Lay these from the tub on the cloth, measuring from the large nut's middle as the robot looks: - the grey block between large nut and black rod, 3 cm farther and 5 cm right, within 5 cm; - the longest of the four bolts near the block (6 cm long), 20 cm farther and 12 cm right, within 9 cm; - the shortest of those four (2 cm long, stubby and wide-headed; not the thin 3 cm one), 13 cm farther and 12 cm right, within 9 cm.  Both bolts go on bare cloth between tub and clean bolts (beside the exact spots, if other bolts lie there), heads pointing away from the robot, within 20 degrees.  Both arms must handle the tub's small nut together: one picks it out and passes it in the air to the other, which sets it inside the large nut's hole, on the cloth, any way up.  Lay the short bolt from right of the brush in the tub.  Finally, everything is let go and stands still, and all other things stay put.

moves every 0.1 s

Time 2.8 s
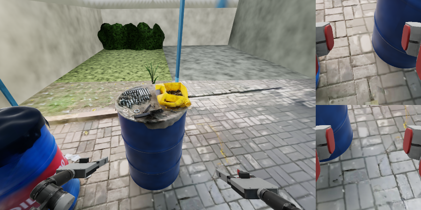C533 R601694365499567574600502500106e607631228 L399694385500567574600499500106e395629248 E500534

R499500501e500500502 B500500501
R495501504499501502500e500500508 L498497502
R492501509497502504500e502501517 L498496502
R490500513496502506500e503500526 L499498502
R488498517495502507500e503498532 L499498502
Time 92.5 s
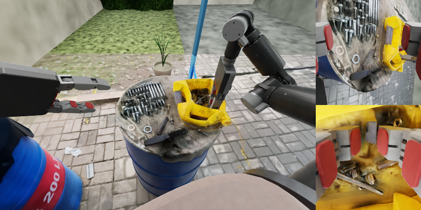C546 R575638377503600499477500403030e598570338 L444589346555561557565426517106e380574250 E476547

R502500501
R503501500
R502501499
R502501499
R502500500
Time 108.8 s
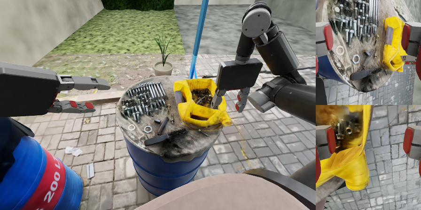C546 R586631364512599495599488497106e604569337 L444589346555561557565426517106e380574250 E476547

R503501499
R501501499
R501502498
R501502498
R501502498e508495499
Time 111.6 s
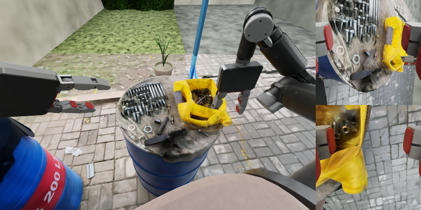C546 R587633363512599495599488497106e610567336 L444589346555561557565426517106e380574250 E476547

R499499500
R498499501
R498499502
R497500502
R497500507
R498499512
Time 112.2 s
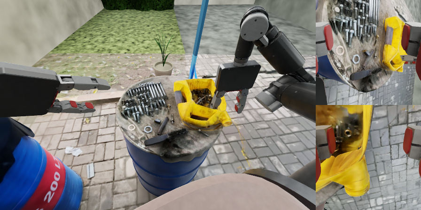C546 R586633365512599495599488497106e608566337 L444589346555561557565426517106e380574250 E476547

R499499509
R499499509
R498499512
R498499509
R501499509
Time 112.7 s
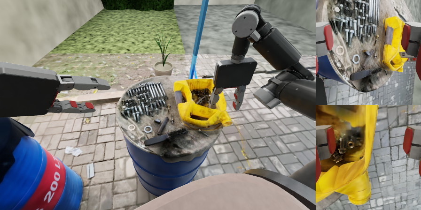C546 R586633371512599495599488497106e606563338 L444589346555561557565426517106e380574250 E476547

R502500513
R502499510
R502499509
R502499511
R502499510
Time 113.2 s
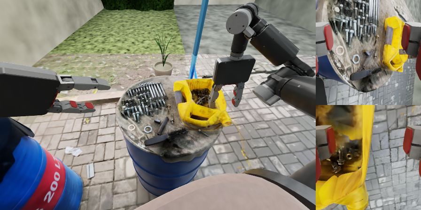C546 R587633376512599495599488497106e604560339 L444589346555561557565426517106e380574250 E476547

R501499509
R501500509
R501499508
R502499507
R501499504
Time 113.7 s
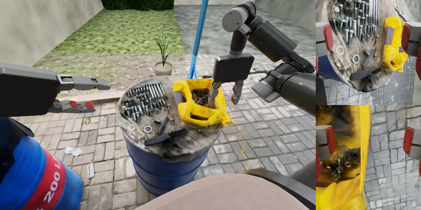C546 R588633380512599495599488497106e602557339 L444589346555561557565426517106e380574250 E476547

hold
R499496500
R499492500
R495489501
R493487501
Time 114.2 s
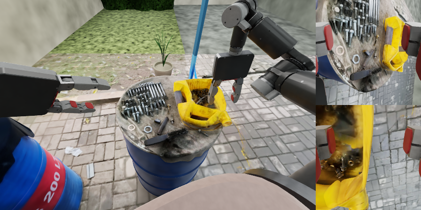C546 R586630381511599495599489497106e600555339 L444589346555561557565426517106e380574250 E476547

R492487500
R495492501
R498497500
hold
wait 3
R500500494
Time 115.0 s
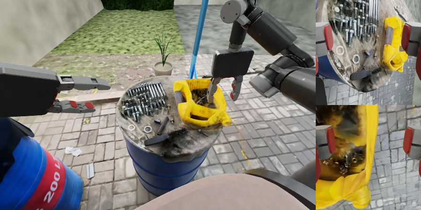C546 R584627381511599495599489497106e599553340 L444589346555561557565426517106e380574250 E476547

R501502489
R502503487
R502502487
R502502487
R502502489
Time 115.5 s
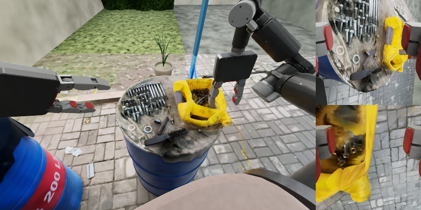C546 R585628374511599495599489497106e603558339 L444589346555561557565426517106e380574250 E476547

R502502491
R501502492
R501502492
R501502493
R501502494
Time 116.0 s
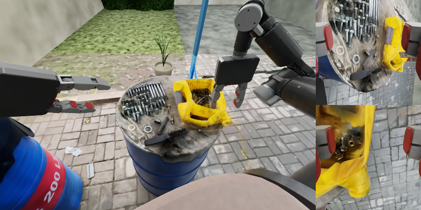C546 R585629370511599495599489497106e606561338 L444589346555561557565426517106e380574250 E476547

R501502494
R501502494
R501501495
R501501496
R501501496
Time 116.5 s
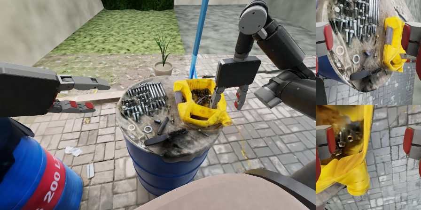C546 R586630368511599495599489497106e607563338 L444589346555561557565426517106e380574250 E476547

R500501496
R500501497
R501501497
R501501497
R500500498
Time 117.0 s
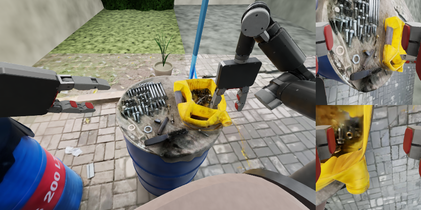C546 R586631366511599495599489497106e608564337 L444589346555561557565426517106e380574250 E476547

R500500498
R501500498
R501501498
R500501498
R500500497
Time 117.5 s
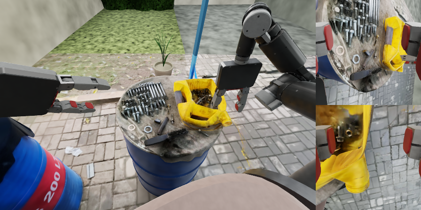C546 R586631365511599495599489497106e608565337 L444589346555561557565426517106e380574250 E476547

R501500498
R501500499
R500500498
R500501498
R500501498
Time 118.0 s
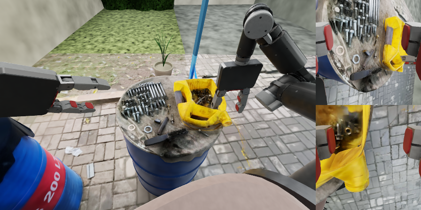C546 R586631364511599495599489497106e609566337 L444589346555561557565426517106e380574250 E476547

hold
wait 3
R500500500
R501501500
R501502499
R501502499
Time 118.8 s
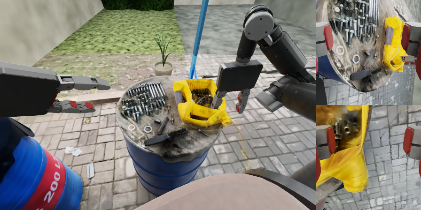C546 R587632363512599495599488497106e609567337 L444589346555561557565426517106e380574250 E476547

R501502499
R501501499
R501501500
R501502500
hold
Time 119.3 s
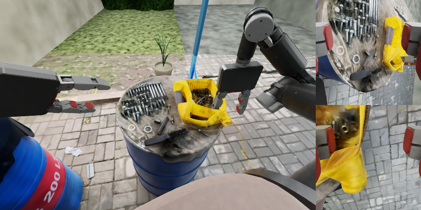C546 R587633363512599495599488497106e610567336 L444589346555561557565426517106e380574250 E476547

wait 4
R500501500
R500502500
R500502500
hold
hold
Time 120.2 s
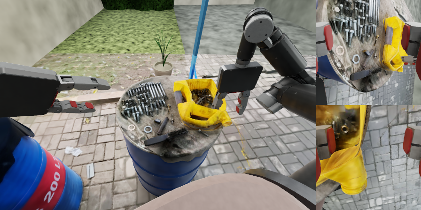C546 R587634363512599495599488498106e610568336 L444589346555561557565426517106e380574250 E476547

hold
hold
R500501500
R500502500
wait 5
R499501500
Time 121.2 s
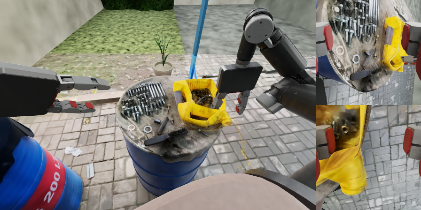C546 R587634363512599495599488499106e610568336 L444589346555561557565426517106e380574250 E476547

R498501501
R497501502
R496501502
R494503507 B500500494
R496500512 B500500494
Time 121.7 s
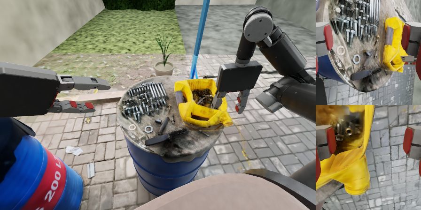C546 R587633364512599495599488498105e609567336 L444589346555561557565426517106e380574250 E476547

R500500500500500500500 B500500500
R500500500 B500500500
R498503498
R500501496
R500500498
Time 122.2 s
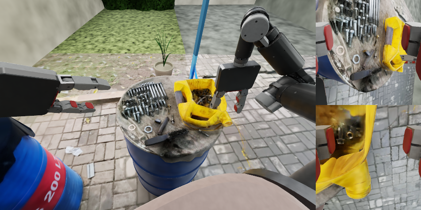C546 R586634365511599496599489498106e609567337 L444589346555561557565426517106e380574250 E476547

hold
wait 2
R500496500
R500492500499501500500
R497490499
R493489498
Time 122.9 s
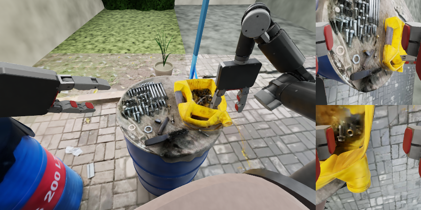C546 R586631365511599495599488497106e608565337 L444589346555561557565426517106e380574250 E476547

R492490498
R496495499
hold
hold
hold
R500499498500505499500
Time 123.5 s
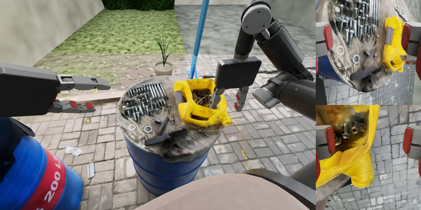C546 R584629364512599494599488496106e606564338 L444589346555561557565426517106e380574250 E476547

R500499495500510498500
R499499495500509498500
R499500496500507498500
R500499496500507498500
R500499496500507498500e502493501
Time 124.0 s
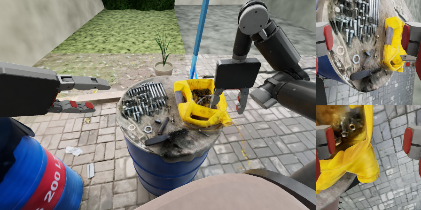C546 R584629362514599492597485481106e604564338 L444589346555561557565426517106e380574250 E476547

R500499497500506499500e504492500
R501499498500506499500
R500500497500505498500
R500500497500505498500
R500499498500504499500
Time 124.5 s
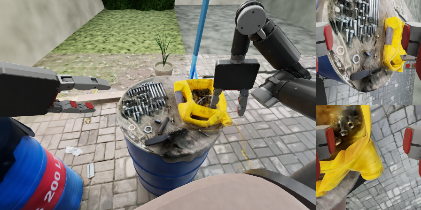C546 R584629360516598491594482470106e604563339 L444589346555561557565426517106e380574250 E476547

R500499498500504499500e502494500
R500499498500504499500e503493500
R501499498500504499500
R500500498500504499500
R499500498500504499500
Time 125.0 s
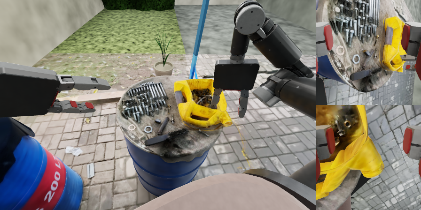C546 R584628359517598489591480463106e604561339 L444589346555561557565426517106e380574250 E476547

R500499498500505499500
R500499498500505498500
R500499497500504498500
R499500498e503494500
Re504494500
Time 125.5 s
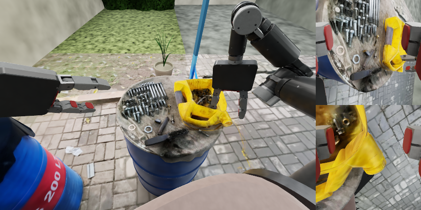C546 R584628357519597488588478458106e603560339 L444589346555561557565426517106e380574250 E476547

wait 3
R500500500
R500502500
R500502500
R501502499
R500502499
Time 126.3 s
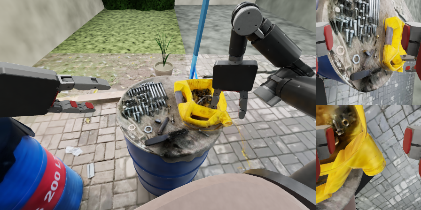C546 R584629357519597488588478457106e604560339 L444589346555561557565426517106e380574250 E476547

R500503500500501500500
R500503500
hold
R500501500
R500502500
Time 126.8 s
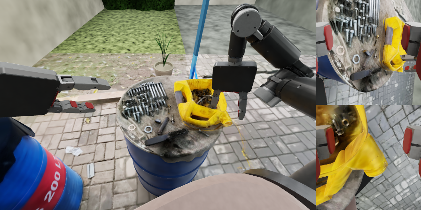C546 R584630357519597488587478457106e604561339 L444589346555561557565426517106e380574250 E476547

R501502500
R501502500
R500502500
hold
hold
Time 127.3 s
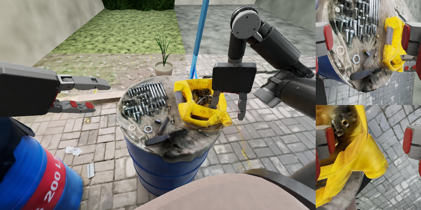C546 R584631357519597488587478457106e605561339 L444589346555561557565426517106e380574250 E476547

hold
hold
R500501500
R500502500
hold
R500502500
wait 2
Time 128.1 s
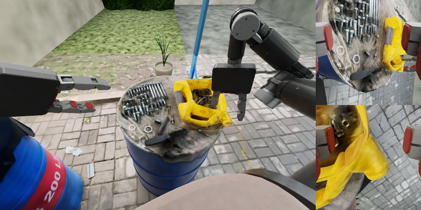C546 R584632357519598488587478457106e605562339 L444589346555561557565426517106e380574250 E476547

hold
hold
hold
R500501500
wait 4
R501500502
R502500504
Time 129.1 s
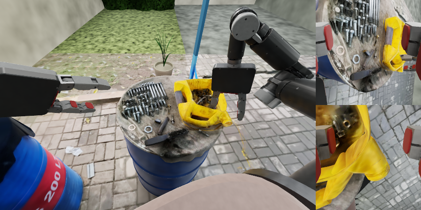C546 R584632358518598488588478458105e605562339 L444589346555561557565426517106e380574250 E476547

R502500503
R501500503
R501500503
R502500503
R502500503
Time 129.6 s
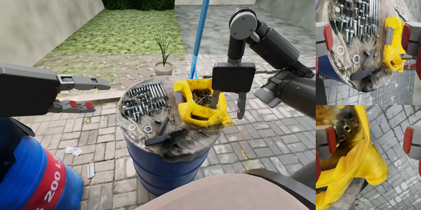C546 R585632360518598488588478458104e605561339 L444589346555561557565426517106e380574250 E476547

R501500503
R501500503
hold
R501500501
R501500502
